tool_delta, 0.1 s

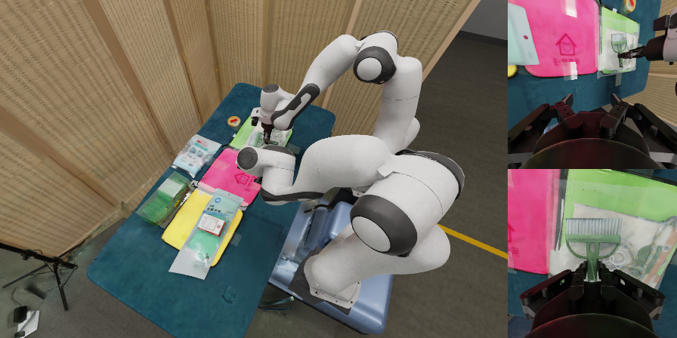R 75 997 828, 1 100 -4, 24 4 97, 22. L 61 863 551, 24 87 43, 41 -50 77, 78. Camera 1051, 0 84 54, 100 0 0

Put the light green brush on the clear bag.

R508512518496501502478 L500500500500500500501
